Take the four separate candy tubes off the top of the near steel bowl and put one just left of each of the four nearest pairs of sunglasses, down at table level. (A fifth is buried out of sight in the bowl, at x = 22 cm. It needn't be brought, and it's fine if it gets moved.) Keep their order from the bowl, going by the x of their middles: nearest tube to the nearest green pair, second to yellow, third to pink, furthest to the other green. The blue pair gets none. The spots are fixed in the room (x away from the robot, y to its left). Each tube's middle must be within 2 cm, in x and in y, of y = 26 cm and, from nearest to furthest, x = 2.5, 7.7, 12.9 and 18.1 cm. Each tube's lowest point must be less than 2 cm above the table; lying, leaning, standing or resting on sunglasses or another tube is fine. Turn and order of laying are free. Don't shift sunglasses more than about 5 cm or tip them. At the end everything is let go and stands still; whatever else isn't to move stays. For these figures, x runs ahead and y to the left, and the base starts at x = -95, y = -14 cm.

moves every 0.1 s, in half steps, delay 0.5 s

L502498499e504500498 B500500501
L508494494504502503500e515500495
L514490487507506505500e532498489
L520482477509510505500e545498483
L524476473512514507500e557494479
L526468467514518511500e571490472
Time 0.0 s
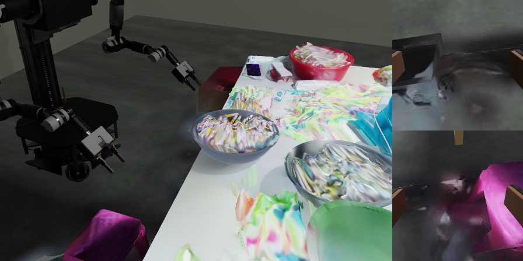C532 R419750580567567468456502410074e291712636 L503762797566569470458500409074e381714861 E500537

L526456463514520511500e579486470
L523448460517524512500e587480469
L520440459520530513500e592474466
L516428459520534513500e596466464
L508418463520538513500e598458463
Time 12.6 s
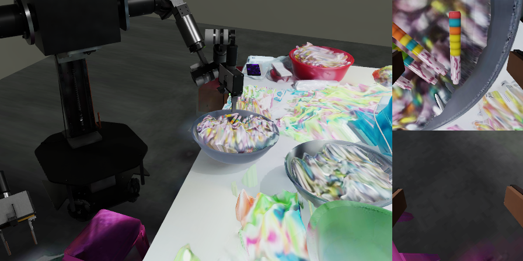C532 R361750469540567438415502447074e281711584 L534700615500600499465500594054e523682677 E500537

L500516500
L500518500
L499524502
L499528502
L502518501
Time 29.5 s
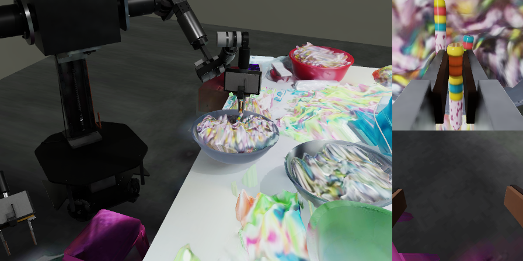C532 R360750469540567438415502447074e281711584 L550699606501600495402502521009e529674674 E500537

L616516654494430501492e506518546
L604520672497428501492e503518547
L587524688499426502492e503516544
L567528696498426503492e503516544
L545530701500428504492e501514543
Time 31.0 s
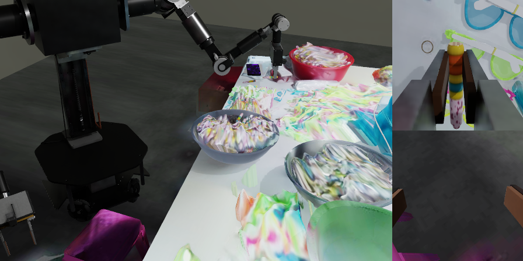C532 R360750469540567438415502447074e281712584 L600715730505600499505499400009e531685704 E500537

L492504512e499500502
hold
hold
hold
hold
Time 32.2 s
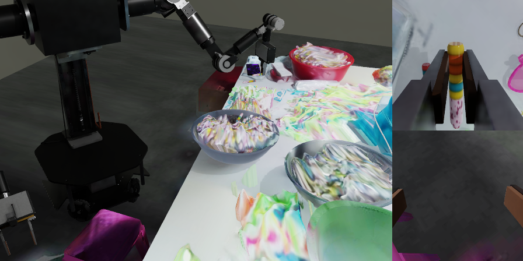C532 R360750469540567438415502447074e281712584 L592722749500600500531500405009e530687708 E500537

L500526500
L498522499
L498516499
L499516502
L499512502
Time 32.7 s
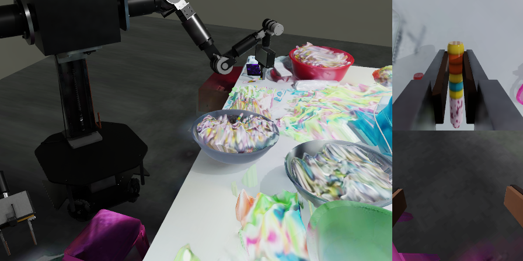C532 R360750469540567438415502447074e281712584 L592728749500600500531500405009e527689708 E500537

L500506500
L500502500500500500514
L500502500500500500514
L500500500500500500506
hold
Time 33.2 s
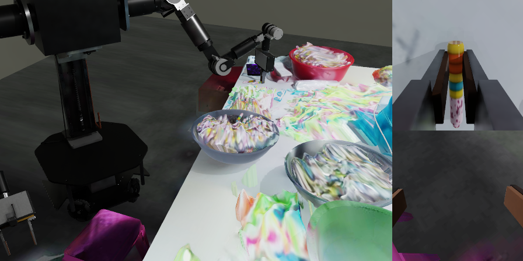C532 R360750469540567438415502447074e281712584 L591733749500600500531500405009e526690708 E500537

hold
hold
L500488500
L500476500
L500480500
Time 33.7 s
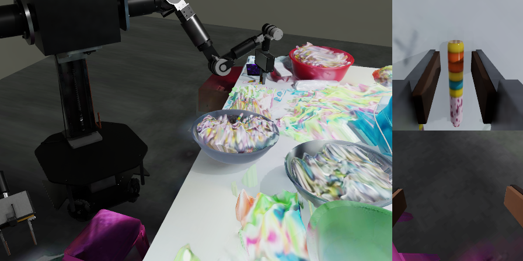C532 R360750469540567438415502447074e281712584 L591733749500600500531500405022e526690708 E500537

L500480500
L500474500
L503470499
L503472499
L502472501
L500470500
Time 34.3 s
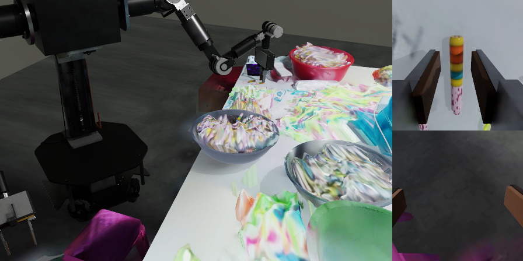C532 R360750469540567438415502447074e281711584 L591729749500600500531500405022e527689708 E500537

L500472500
L502486501
hold
hold
hold
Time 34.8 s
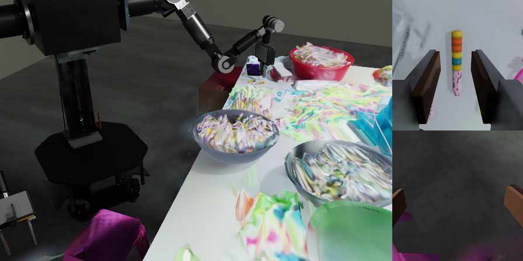C532 R360750469540567438415502447074e281711584 L591721749500600500531500405022e530687708 E500537

L504498493500504500500e501500498
L511494479499510497500e500498496
L522486457500518496500e500498493
L532480435500528496500e502496489
L539476413499538494500e502496485
L541474391500546493500e502494482
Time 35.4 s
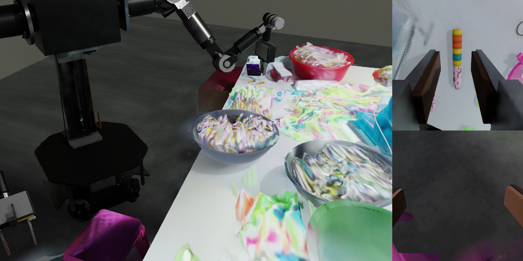C532 R360750469540567438415502447074e281711584 L592719748500600500530500405022e531686708 E500537

L537470372500554493500e500494478
L528468352500560493500e502492475
L516468337500564493500e501492472
L499468324499568494500e502490468
L481468317500572496500e501490465
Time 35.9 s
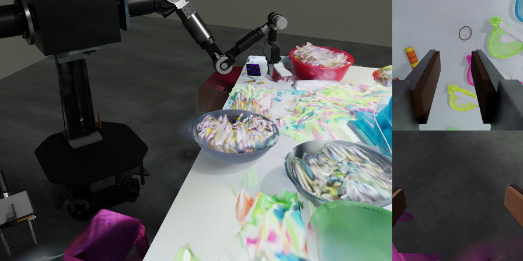C532 R361750469540567438415502447074e281711584 L600714729505600499501499400022e531685705 E500537

L462472314502574497500e499488464
L441476318502574497500e499488461
L424478326503576499500e499488461
L410482340504574500500e499486461
L398486355504572500500e496488462
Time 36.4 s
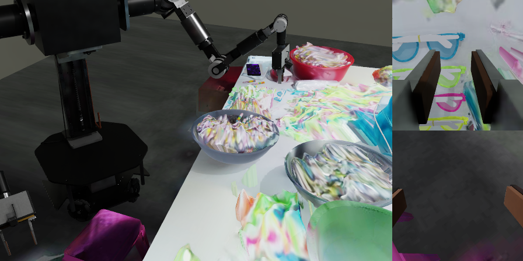C532 R361750469540567438415502447074e281711583 L602705684509599494442501419022e531683697 E500537

L389490372506568502500e493488462
L388494393507564500500e492488464
L392498412507558500500e493490467
L399500431506550502500e492490471
L412500449506544502500e493490474
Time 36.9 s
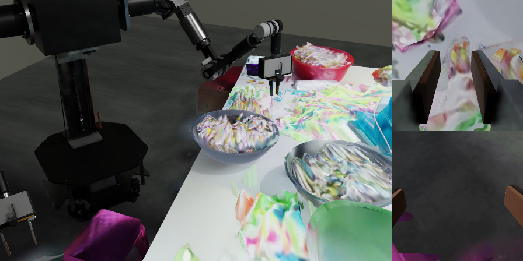C532 R361750469540567438415502447074e281711584 L581700638504600492403502476022e531680687 E500537

L428502464506536502500e494492480
L448502477504524500500e495494485
L471500486503514499500e498496492
L489500495e500498496
hold
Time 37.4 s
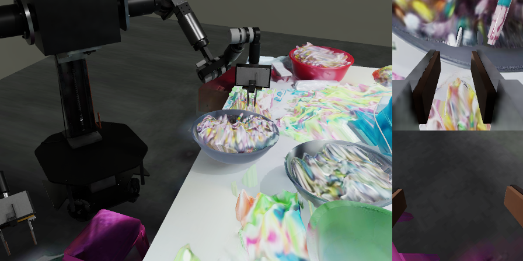C532 R360750469540567438415502447074e281711584 L553700616501600498404501528022e529678679 E500537

hold
hold
hold
L499512497
L500524496
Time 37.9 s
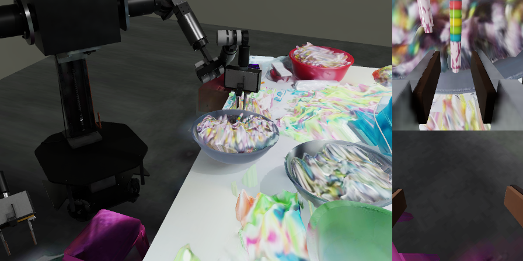C532 R360750469540567438415502447074e281711584 L546700613500600500408500539022e528677677 E500537

L499528497
L498524496500502500500
L499526497
L500528500
L499518502
L499512502
L502514501
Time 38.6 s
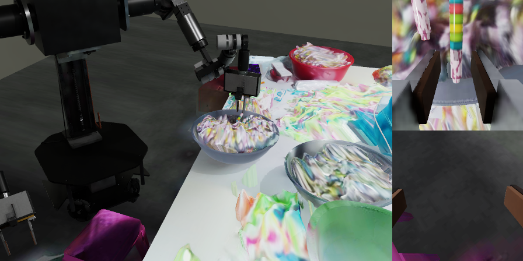C532 R360750469540567438415502447074e281711584 L546705612500600500408500540022e527679678 E500537

L502512501
L500508500
L500504500500500500478
L500500500502500501478
L500500500502500501492
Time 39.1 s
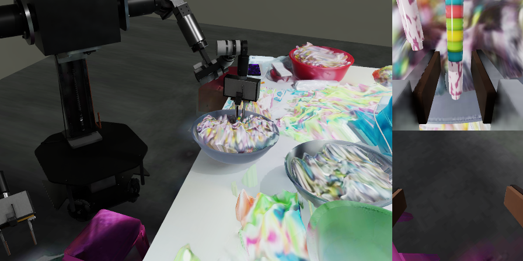C532 R360750469540567438415502447074e281711584 L546710612500600499408500540022e527681680 E500537

L500500500500500500492
L500500500500500500492
L500490500
L500480500
L500474500
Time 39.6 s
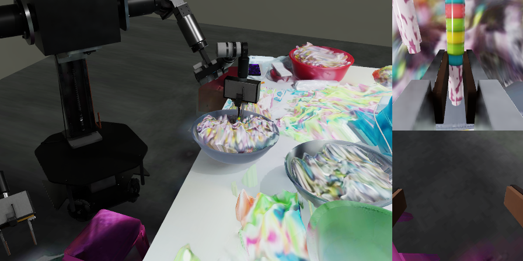C532 R360750469540567438415502447074e281711584 L546711612500600500408500540009e527681680 E500537

L500470500
L501470498
L501470498
L501470498
L499474497
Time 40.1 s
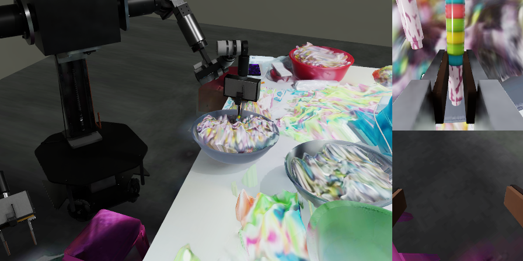C532 R360750469540567438415502447074e281711584 L546708612500600500408500540009e527679679 E500537

L499486497
L500496500
hold
hold
hold
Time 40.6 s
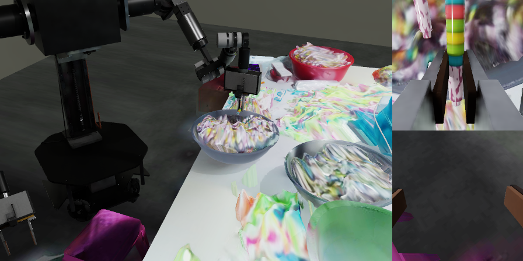C532 R360750469540567438415502447074e281711584 L546701612500600500408500540009e528677676 E500537

L506498502498496499492e501500503
L525498509497488501492e502502508
L550498522496476500492e504504512
L575498536494462498492e506506520
L594498553494452498492e507508526
L609500571492444497492e508510529
L617502591491434499492e507512533
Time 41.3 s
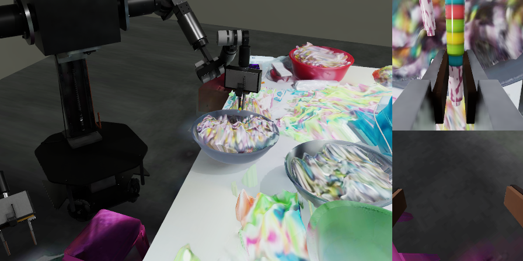C532 R360750469540567438415502447074e281711584 L548700613500600499407500536009e529677677 E500537

L621506615493428500492e508510536
L619512637494424498492e509510539
L609516657496420500492e507512542
L594520673496418502492e506510539
L576526686498418503492e504510538
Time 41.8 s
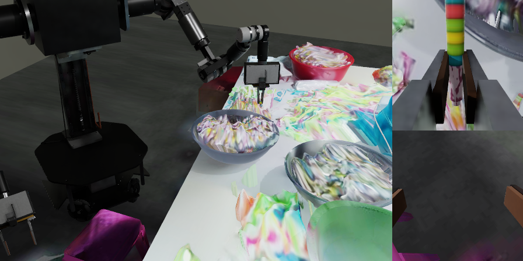C532 R360750469540567438415502447074e281711584 L574699629504600493401503488009e530679684 E500537

L556530692498418503492e503510537
L533534691500420504492e501510536
L512536683500426507492e500508533
L493536671500430507492e501506529
L480534655500436507492e500506526
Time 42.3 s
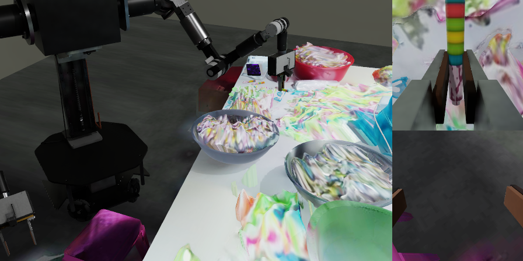C532 R360750469540567438415502447074e281711584 L602704672509599494436501423009e532682694 E500537

L470534633500444507492e499504523
L465530611500452507492e500504519
L467524586500462507492e500502514
L474518559500474504492e501502510
L484510533501486503492e500500504
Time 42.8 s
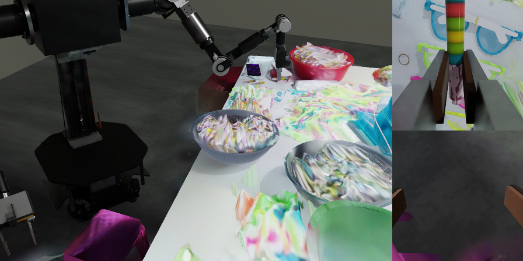C532 R360750469540567438415502447074e281711584 L604713720505600499500499400009e532684702 E500537

L494502513e501500503
hold
hold
hold
hold
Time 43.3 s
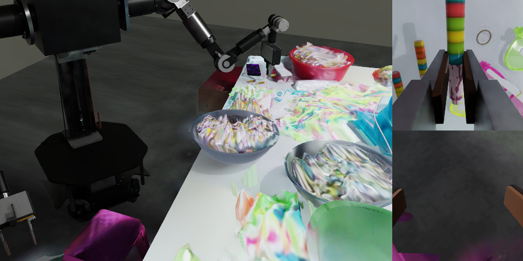C532 R360750469540567438415502447074e281711584 L597719741500600500530500405009e532685705 E500537

L498512499
L498524499
L497528498
L497528498
L498528496
L498520499
L500520500
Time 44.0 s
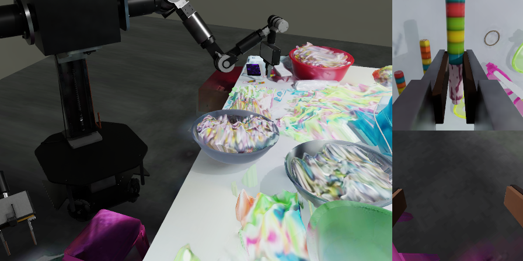C532 R360750469540567438415502447074e281711584 L596722741500600500531500405009e531686706 E500537

L500526500
L498522499
L498516499
L500516500
L500512500
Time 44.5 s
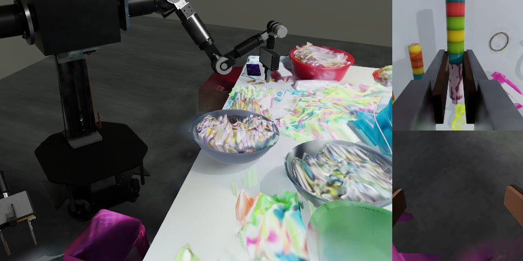C532 R360750469540567438415502447074e281711584 L596728741500600500531500405009e528688705 E500537

L500506500
L500502500500500500514
L500500500500500500514
L500500500500500500507
hold
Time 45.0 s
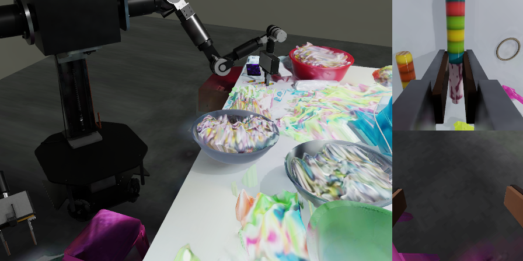C532 R360750469540567438415502447074e281711584 L596733741500600500531500405009e527689705 E500537

hold
hold
L500488500
L500476500
L500478500
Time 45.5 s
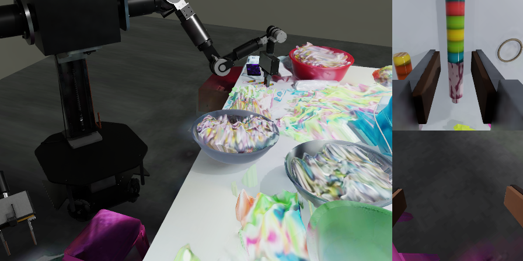C532 R360750469540567438415502447074e281711584 L596733741500600500531500405022e527689705 E500537

L500480500
L500474500
L502470501
L503472499
L503472499
L500470500
L500472500
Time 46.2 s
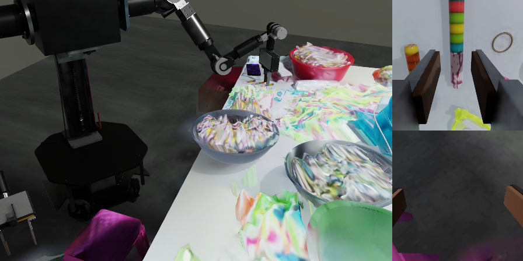C532 R360750469540567438415502447074e281711584 L596727741500600500531500405022e528688705 E500537

L502486501
hold
hold
hold
L504498493e501498498
